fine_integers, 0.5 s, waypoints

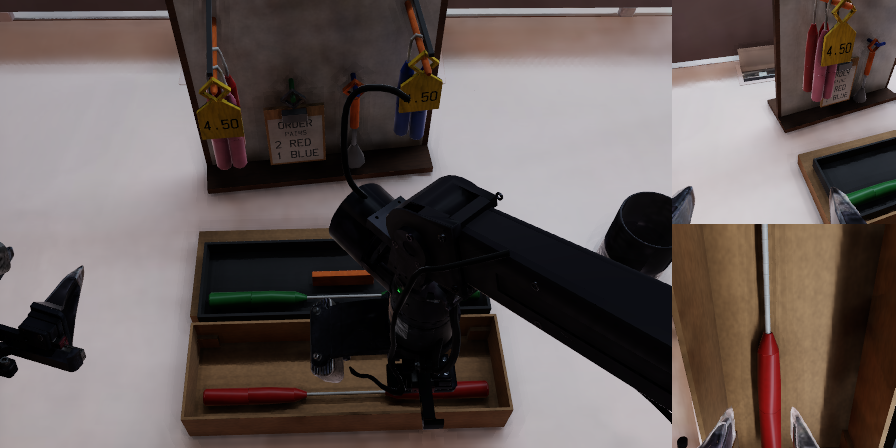R 285 -67 76, 0 -1 -100, 100 4 0, 30. L 310 265 217, 93 -24 -26, -25 -97 0, 64. Camera 4 -1 721, 58 2 -82, 2 -100 -1
28546,-6706,7558,21749,22625,-81,3023,30964,26511,21720,23569,-2990,18068,6364

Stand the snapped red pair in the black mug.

28605,-6625,1787,21745,22634,-65,2628,30956,26503,21691,23582,-2970,18061,6362
